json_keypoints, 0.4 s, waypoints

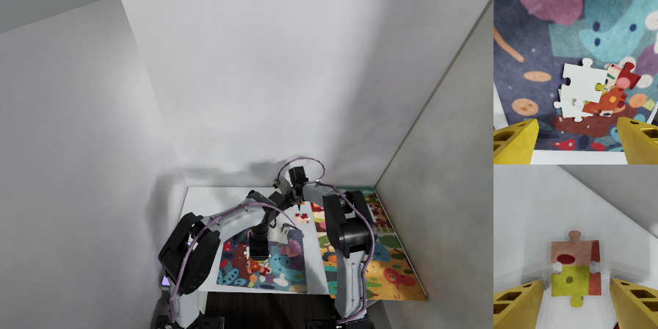R 476 -97 14, 41 31 -86, 64 -77 2, 61. L 245 14 69, -1 1 -100, -100 -2 1, 72. Camera -97 28 821, 71 4 -71, 3 -100 -3
{"right": {"points": [427.4, -134.7, 117.0, 450.6, -65.5, 13.4, 502.3, -128.3, 15.0]}, "left": {"points": [246.6, 12.5, 188.7, 198.9, 13.3, 69.4, 291.0, 15.0, 68.1]}}

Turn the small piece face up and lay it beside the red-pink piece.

{"right": {"points": [427.2, -134.7, 116.9, 450.9, -65.9, 13.3, 502.1, -128.1, 15.1]}, "left": {"points": [237.1, 1.9, 189.6, 198.1, -25.7, 70.2, 261.7, 41.2, 69.7]}}
